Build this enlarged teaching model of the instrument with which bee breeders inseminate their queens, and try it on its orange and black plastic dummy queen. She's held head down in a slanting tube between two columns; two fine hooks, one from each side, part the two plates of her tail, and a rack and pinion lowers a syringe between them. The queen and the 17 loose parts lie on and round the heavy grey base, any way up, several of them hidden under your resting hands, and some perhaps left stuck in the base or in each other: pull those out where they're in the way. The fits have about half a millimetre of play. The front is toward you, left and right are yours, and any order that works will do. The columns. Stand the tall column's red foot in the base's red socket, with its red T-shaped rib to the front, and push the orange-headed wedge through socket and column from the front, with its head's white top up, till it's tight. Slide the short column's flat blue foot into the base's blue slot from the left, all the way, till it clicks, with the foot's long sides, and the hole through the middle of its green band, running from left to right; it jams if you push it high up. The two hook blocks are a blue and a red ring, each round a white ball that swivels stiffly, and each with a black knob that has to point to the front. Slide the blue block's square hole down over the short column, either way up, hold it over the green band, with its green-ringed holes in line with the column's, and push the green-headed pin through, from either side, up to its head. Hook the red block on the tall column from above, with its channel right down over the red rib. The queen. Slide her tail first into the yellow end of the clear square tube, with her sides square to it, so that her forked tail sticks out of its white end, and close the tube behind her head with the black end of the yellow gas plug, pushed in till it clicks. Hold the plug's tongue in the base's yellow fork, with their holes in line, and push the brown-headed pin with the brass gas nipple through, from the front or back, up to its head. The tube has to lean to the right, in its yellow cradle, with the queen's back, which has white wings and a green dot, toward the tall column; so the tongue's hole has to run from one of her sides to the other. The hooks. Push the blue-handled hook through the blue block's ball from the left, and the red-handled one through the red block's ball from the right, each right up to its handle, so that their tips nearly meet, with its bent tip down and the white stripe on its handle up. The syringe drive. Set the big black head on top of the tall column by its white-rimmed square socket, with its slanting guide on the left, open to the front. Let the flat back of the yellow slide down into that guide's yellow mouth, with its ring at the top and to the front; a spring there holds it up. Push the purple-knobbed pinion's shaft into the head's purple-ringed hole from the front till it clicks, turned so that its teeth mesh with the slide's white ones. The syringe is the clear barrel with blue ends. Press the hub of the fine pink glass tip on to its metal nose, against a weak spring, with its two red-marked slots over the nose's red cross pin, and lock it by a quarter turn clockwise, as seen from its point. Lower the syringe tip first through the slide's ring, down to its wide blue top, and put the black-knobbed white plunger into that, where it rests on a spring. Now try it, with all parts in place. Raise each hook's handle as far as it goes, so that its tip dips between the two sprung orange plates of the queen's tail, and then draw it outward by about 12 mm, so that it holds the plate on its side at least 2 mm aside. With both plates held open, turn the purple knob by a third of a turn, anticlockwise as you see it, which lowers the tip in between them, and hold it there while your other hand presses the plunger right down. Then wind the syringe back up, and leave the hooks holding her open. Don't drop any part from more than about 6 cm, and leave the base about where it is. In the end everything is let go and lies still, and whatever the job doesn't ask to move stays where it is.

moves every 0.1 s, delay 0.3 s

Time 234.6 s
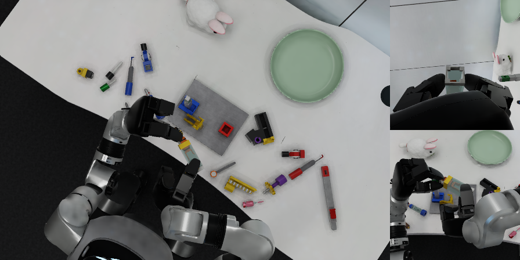C586 R502782250538501593491600502023e532756211 L495781264594508467507400496018e446815240

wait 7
L501500499500501500523
L500500499500500500523
L500500499500500500518
L499499502499499500512
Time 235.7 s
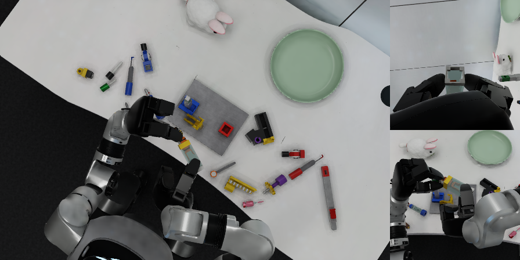C586 R502781250538501593491600503023e532756211 L495781264594508467507400496018e446815240

L499499502499499499509
L499498502499500499507
L499498502500500499506
R500502499 L500499501500500500505
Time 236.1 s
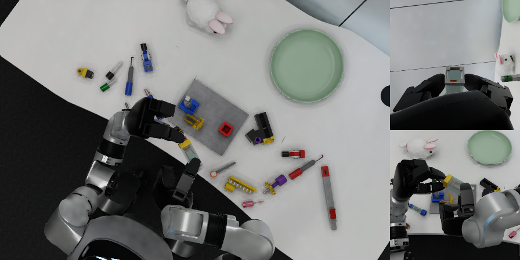C586 R503781250539500592490599504023e532756211 L495781263594509467508400496030e446815239

L500499502499500499505
L499499503499499499505
L499499502499499500505
L499499502500499500505
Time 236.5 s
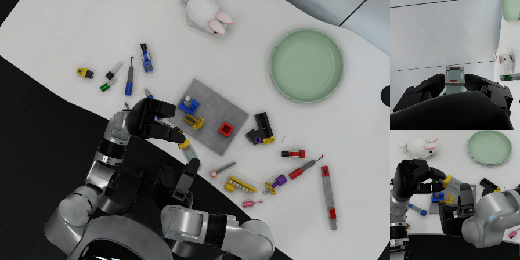C586 R502781250538501592490599504023e532756211 L495781263594509466508400495031e446815240

L499499501500500500505
L499500501500500500505
hold
hold
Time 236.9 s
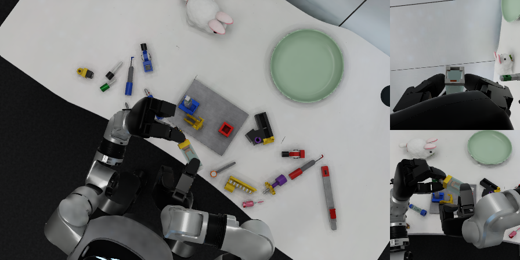C586 R502781250538500593490599504023e532756211 L495781263594509466508400496031e446815240

hold
L492499502
L484498505
L479495507
L477491507500499499500
